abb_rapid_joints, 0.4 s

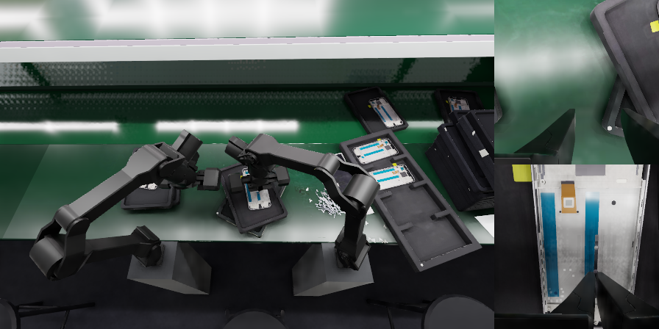R joints 53 106 80 -63 0 43, 203 -31 65, 1 1 -100, 18 -98 -1, 0. L joints -37 67 55 -60 3 -31, 188 152 133, 22 -23 -95, -13 -97 21, 31. Camera -154 -19 838, 51 3 -86, 1 -100 -3
T_ROB_R: MoveAbsJ [53.4,106.0,79.6,-62.9,0.0,43.0], vmax, fine, tool0;
T_ROB_R: g_MoveTo 0.0;
T_ROB_L: MoveAbsJ [-36.6,66.5,55.3,-60.3,3.1,-31.0], vmax, fine, tool0;
T_ROB_L: g_MoveTo 31.4;

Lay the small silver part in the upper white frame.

T_ROB_R: MoveAbsJ [53.2,106.2,78.9,-62.0,0.1,42.9], vmax, fine, tool0;
T_ROB_L: g_MoveTo 32.0;
